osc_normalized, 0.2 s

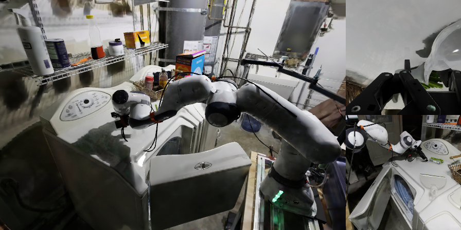R 891 -35 24, 46 -53 -72, 66 74 -13, 45. Camera 245 676 601, 34 -78 -52, -90 -43 6

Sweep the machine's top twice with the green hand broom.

[-0.001, -0.001, -0.003, 0.005, 0.007, -0.002, 0.90]
